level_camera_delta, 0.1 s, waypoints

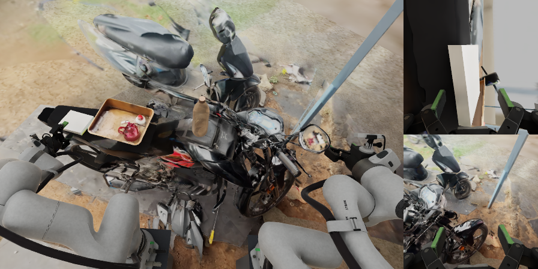R 544 751 444, 4 53 84, 100 -4 -3, 91. L -713 1045 715, 28 18 94, 10 -98 16, 91. Camera 1950, 1 84 54, 100 -2 0

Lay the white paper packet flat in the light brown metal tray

L500500500499500501460
